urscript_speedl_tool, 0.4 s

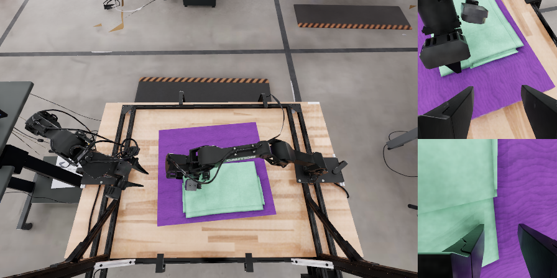R -116 824 209, -43 90 -2, -90 -43 -4, 28. L -240 683 161, 69 70 -18, -25 0 -97, 39. Camera 928, -1 91 42, 100 1 0

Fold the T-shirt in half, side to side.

speedl(in_tool([0.000, 0.002, 0.006, 0.00, 0.00, 0.00]), a=5) # right
rq_move(178) # right
speedl(in_tool([0.000, 0.000, 0.000, 0.00, 0.00, 0.00]), a=5) # left
rq_move(128) # left
